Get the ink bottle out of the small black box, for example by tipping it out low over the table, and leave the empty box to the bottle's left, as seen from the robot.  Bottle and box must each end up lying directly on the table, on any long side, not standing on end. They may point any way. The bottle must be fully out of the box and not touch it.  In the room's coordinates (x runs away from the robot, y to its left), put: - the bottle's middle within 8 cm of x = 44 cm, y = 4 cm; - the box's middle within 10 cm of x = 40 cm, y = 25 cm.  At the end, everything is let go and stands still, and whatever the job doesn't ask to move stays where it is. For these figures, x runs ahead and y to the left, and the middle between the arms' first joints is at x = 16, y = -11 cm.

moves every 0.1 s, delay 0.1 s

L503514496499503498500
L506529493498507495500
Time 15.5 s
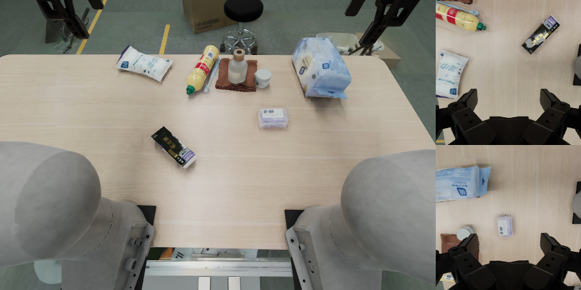C561 R565556343499600500496500400085e563473224 L442554347501600502499502400085e439473227

L508540490497509493500
L512549489496511491500
L514552488496512489500
L514550488496512489500
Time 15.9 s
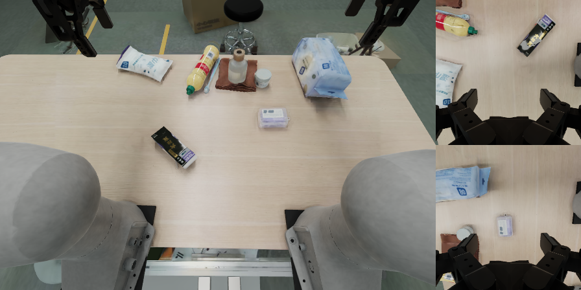C561 R565556343499600500496500400085e563473224 L443564345506600499492499400085e438472229

L515550488496513489500
L515549488496513489500
L515547489496513489500
L515548488496514488500
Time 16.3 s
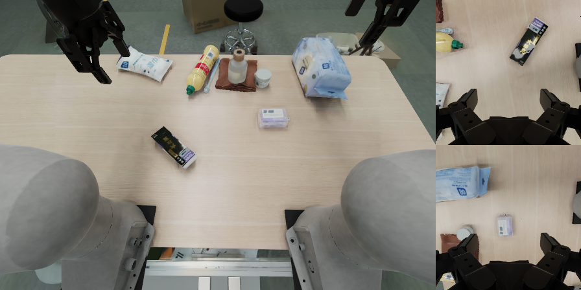C561 R565556343499600500496500400085e563473224 L446577341515599493479496402085e434470234

L515549488496514487500
L513544490496513489500
L513545489495514488500
L514546489495515488500
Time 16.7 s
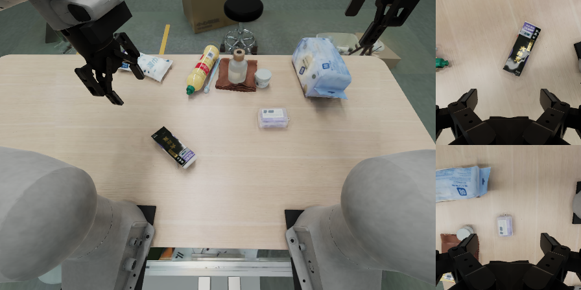C561 R565556343499600500496500400085e563473224 L450590337524596486466495406085e432467244

L512538492496512490500
L512540491495514489500
L512539491495515488500
L509531494496512491500
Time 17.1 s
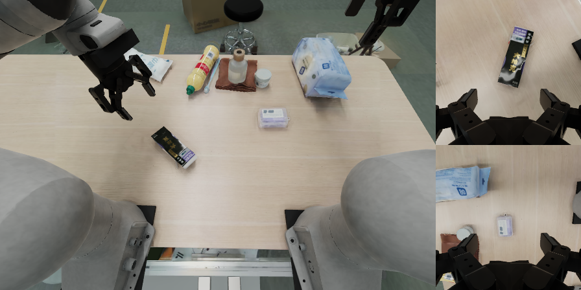C561 R565556343499600500496500400085e563473224 L453601333533592478453495412085e431465257

L507530496496512491500
L507528497496513491500
L507526498496512491500
L507524497496511493500
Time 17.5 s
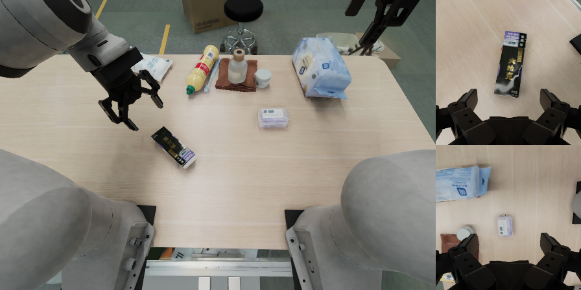C561 R565556343499600500496500400085e563473224 L456608331538588470442498419085e434465269

L507520497496509494500
L507516497497507495500
L507513497497505495500
L507511496497504495500
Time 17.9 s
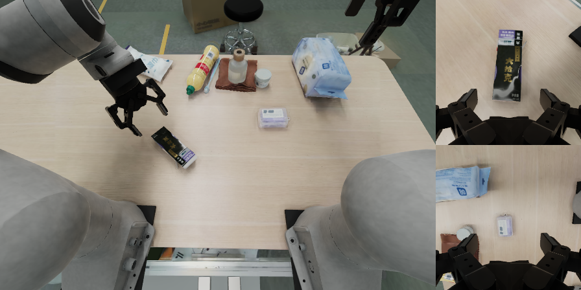C561 R565556343499600500496500400085e563473224 L457614330539585465435498424085e437466279

L507510496497504495500
L507510496497504495500
L506508497498504496500
L506506498498503497500
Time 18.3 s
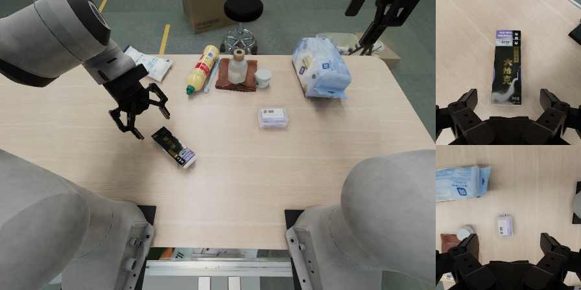C561 R565556343499600500496500400085e563473224 L458617329540584463433499426085e439467283

L505504499498502497500
L505502499498501497500
L505501499499501497500
L505501499
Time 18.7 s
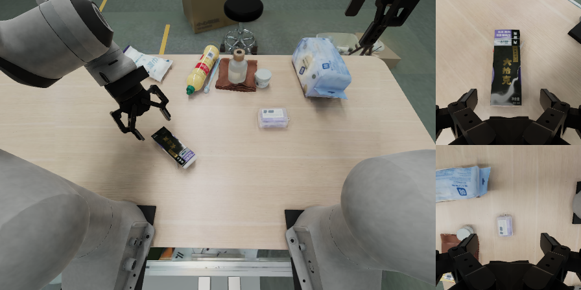C561 R565556343499600500496500400085e563473224 L458618328540583462432499427085e440467285

L505501499
L505501499
L505501499
L504501499
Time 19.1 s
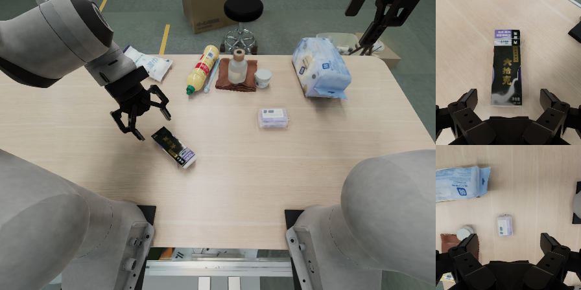C561 R565556343499600500496500400085e563473224 L458617328541583462432500427085e440467285

L503501499
L502501500
hold
hold
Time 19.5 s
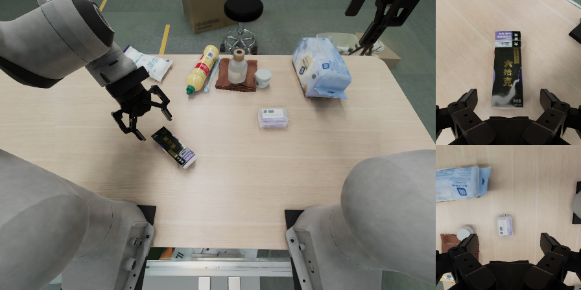C561 R565556343499600500496500400085e563473224 L459618328541582461431500427085e440467286

hold
hold
hold
hold
hold
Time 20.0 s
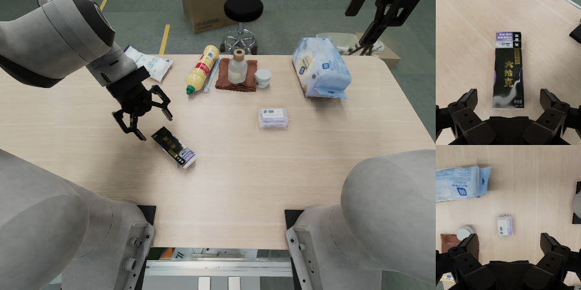C561 R565556343499600500496500400085e563473224 L459618328542582461431501427085e440467286

hold
hold
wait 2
L505508495
L509514492
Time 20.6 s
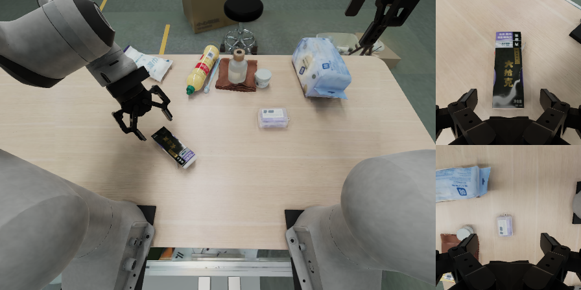C561 R565556343499600500496500400085e563473224 L459618328542582461431501427085e441468287

L510519489
L507517490
L505517491500501503500
L504516493501501503500
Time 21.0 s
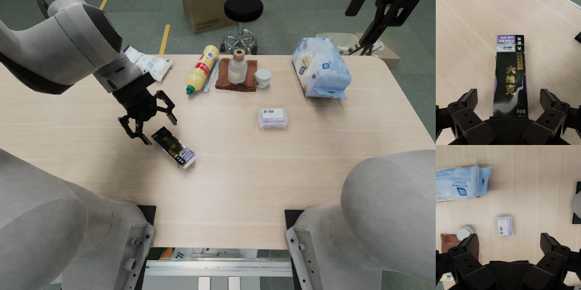C561 R565556343499600500496500400085e563473224 L462621326544580460432501427085e443469290

L503515494502500503500
L503514494502500503500
L502513493502501503500
L502512493502501503500
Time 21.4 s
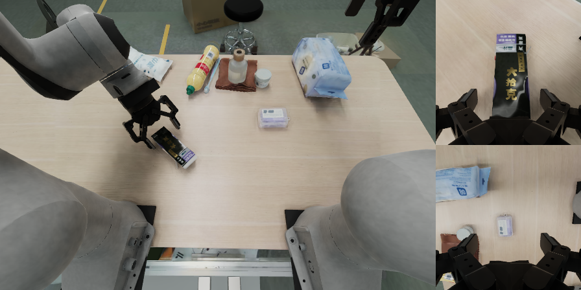C561 R565556343499600500496500400085e563473224 L464624325544580459432500427085e445470293

L502512494502501502500
L501511494502500502500
L500509496502500502460
L498506497502501503460
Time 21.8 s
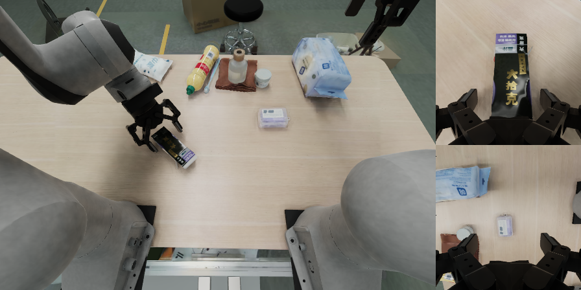C561 R565556343499600500496500400085e563473224 L465626324544580459432500427083e447471295

L498505497502501503460
L498504498502501503460
L498503498502501503460
L498503498502500503460
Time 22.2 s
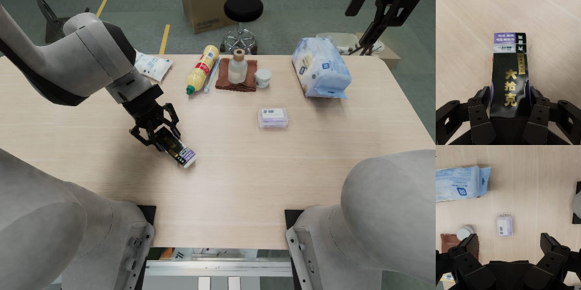C561 R565556343499600500496500400085e563473224 L466627323544580459431500427050e447471296

L498504498502500503460
L498504498502500503460
L498504498502500503460
L498504498502500503490
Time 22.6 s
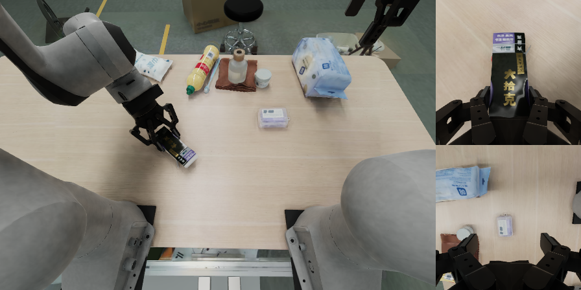C561 R565556343499600500496500400085e563473224 L466627323544580459431500427048e447471295

L498504498502500503490
L498503498502500503490
L498503498502500503490
L498503498502500503490
L498503498502500503490
L498503498502500503490
L498503498502500503490
L498503498502500503490
L498503498502500503490
L498503498502500503490
L498503498502500503490
L498503498502500503490
L498503498502500503490
L498503498502500503490
L498503498502500503490
L498503498502500503490
L494492503503499504490
L491480507504497505490
L482473517506493508490
L475467525508489510490
L478470520508489508490
L475473521508487509490
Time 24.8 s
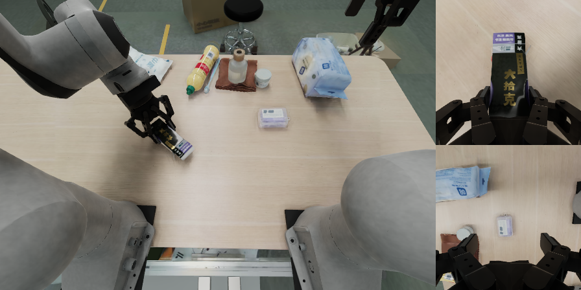C561 R565556343499600500496500400085e563473224 L461622329540585465435499424048e444469290

L472477522508486511490
L476483517507488510490
L476485519507488510490
L477487518507488511490
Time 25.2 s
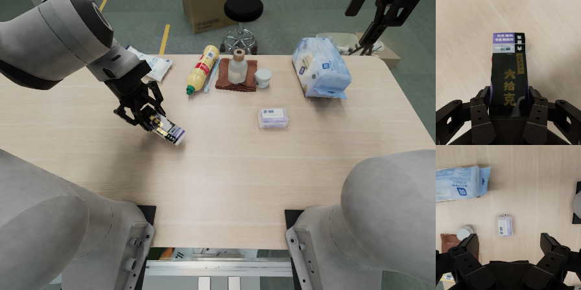C561 R565556343499600500496500400085e563473224 L455618337536590476444500417048e439466282

L478488517506489511490
L480489515506489511490
L483490513506490511490
L486491511506491511490
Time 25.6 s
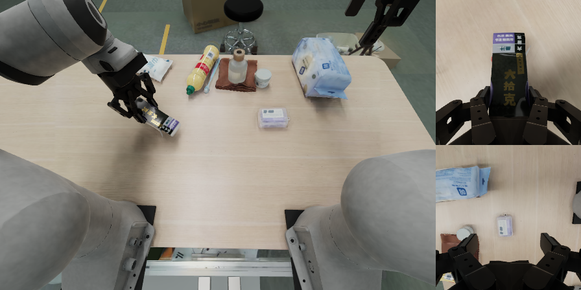C561 R565556343499600500496500400085e563473224 L449616343529594484452499412048e437466280

L489491508506493509490
L492492505505494507490
L495491503506495511490
L496491502508495516490
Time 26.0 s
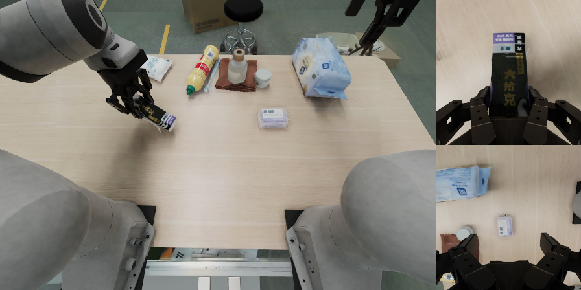C561 R565556343499600500496500400085e563473224 L446615346522597489457499410048e437465278

L501488499510496519490
L505486497512497520490
L504487496510497514490
L501489497508497508490
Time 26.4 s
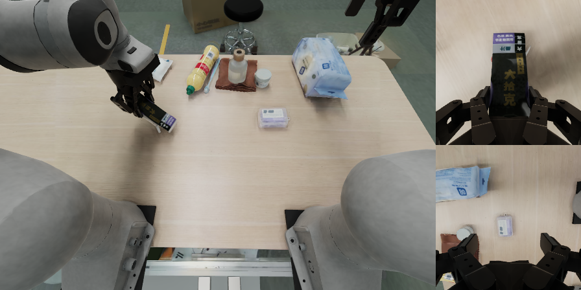C561 R565556343499600500496500400085e563473224 L447614346503600495458497410048e438465275

L497491498506497504490
L495492499505497502490
L495493499504497502490
L496493499504498502490
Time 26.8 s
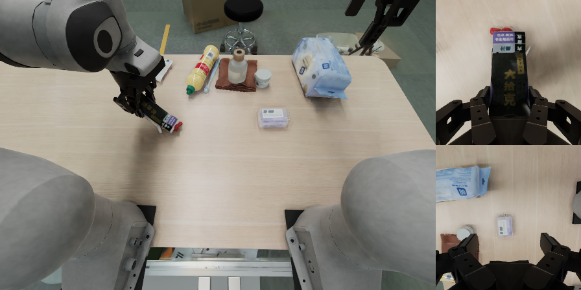C561 R565556343499600500496500400085e563473224 L448613346500600498458498409048e438465272

L497494499503498502490
L497494499503498501490
L497494499503498501490
L497494499503498501490
L497494499503498501490
L497494499503498501490
L497494499503498501490
L497495499503498501490
